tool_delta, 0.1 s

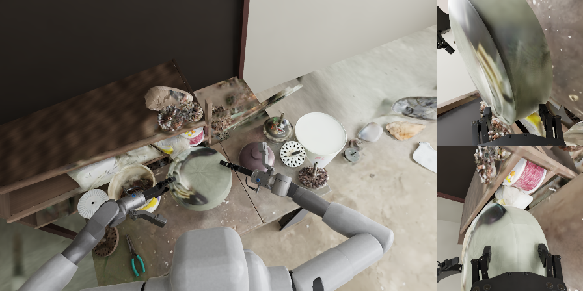R 16 982 460, -78 36 52, 53 82 22, 72. L -224 977 367, 60 54 58, -51 83 -25, 72. Camera 1210, -2 87 49, 100 2 0

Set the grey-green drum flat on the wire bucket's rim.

R483441504510494499500 L501467482506501502499
